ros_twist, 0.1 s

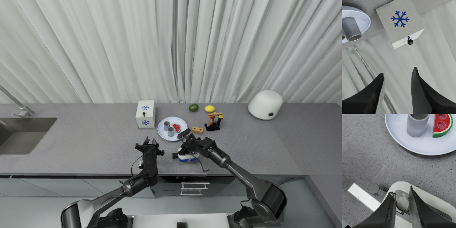R 323 -34 141, 48 34 -81, 57 -82 -1, 13. L 323 150 212, 94 13 -33, 4 88 47, 29. Camera -64 31 822, 69 0 -73, -2 -100 -2

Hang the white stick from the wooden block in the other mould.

right_twist: {linear: {x: 0.000, y: 0.000, z: 0.000}, angular: {x: 0.00, y: 0.00, z: 0.00}}
right_gripper: {position: 0.000}
left_twist: {linear: {x: -0.002, y: 0.004, z: -0.003}, angular: {x: 0.00, y: 0.00, z: 0.00}}
left_gripper: {position: 0.030}
